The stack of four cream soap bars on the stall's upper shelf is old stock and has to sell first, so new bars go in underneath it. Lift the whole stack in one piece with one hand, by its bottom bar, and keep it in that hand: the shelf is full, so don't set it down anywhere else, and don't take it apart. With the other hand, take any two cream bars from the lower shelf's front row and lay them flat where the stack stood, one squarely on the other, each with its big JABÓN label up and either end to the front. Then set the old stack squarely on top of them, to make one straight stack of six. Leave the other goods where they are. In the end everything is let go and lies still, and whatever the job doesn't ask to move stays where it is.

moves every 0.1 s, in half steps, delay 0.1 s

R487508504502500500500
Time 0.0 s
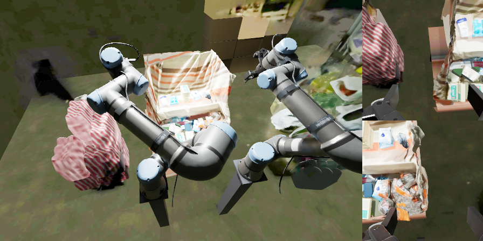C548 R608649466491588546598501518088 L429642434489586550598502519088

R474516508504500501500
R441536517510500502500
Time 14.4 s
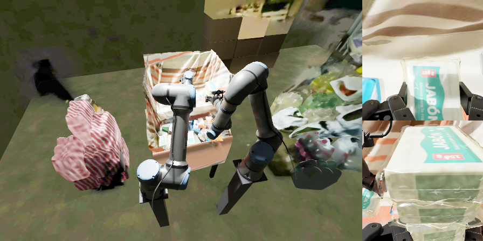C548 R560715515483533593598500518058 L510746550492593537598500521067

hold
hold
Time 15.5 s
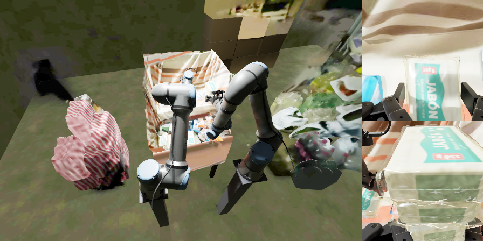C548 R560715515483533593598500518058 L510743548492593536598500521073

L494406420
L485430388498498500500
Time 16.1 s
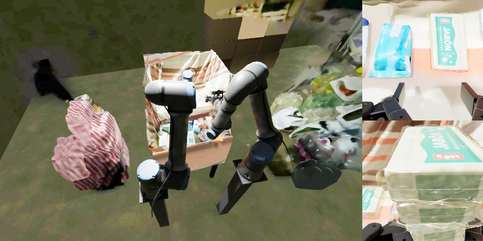C548 R560715515483533593598500518058 L506729519492593535598500522073

L462502358500500498500
L457508362
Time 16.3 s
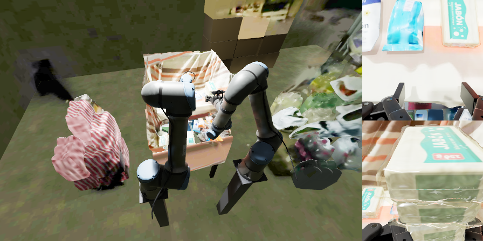C548 R560715515483533593598500518058 L503729506492594534597500523073

L450520365
L448526368
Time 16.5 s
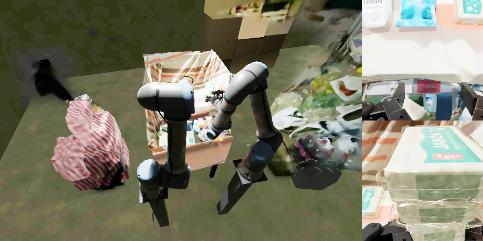C548 R560715515483533593598500518058 L499731493492594534598500522073

L439540373502502498493
L434544378505504497493
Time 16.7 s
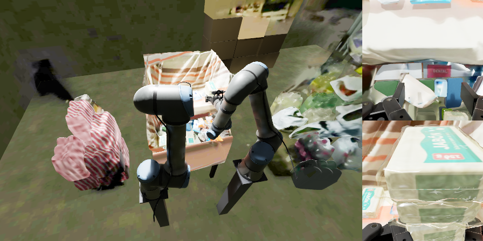C548 R560715515483533593598500518058 L494734481493594535598500522073

L429554388507506497493
L426558391507506497500
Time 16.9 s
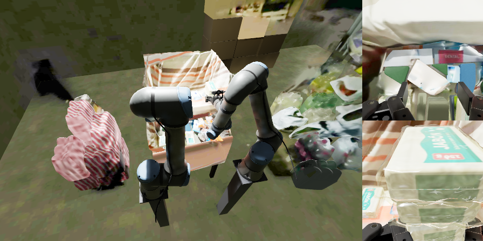C548 R560715515483533593598500518058 L487739469494593536598498521066

L424564393507506497500
L424564393507504497500
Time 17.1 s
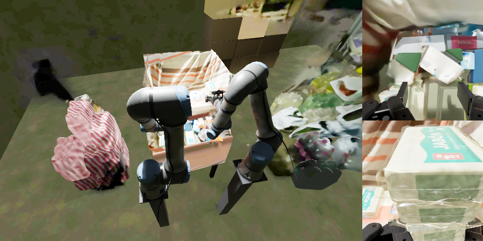C548 R560715515483533593598500518058 L481745459496592538598497519066

L428560402507504497500
L435558411505504497500
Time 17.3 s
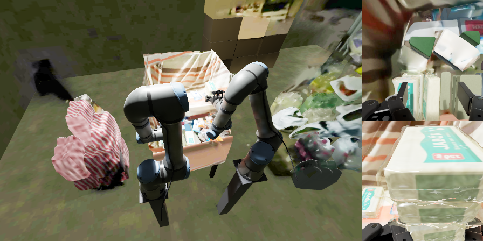C548 R560715515483533593598500518058 L474751449497592540598495517066

L451542436
L467530454502502498500
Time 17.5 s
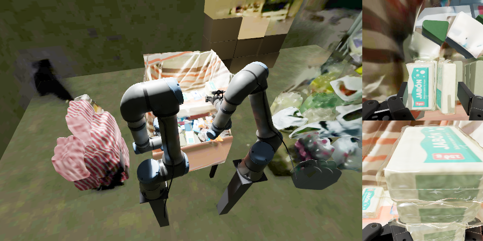C548 R560715515483533593598500518058 L468756442499591541599494516066

L485510481
L495504491
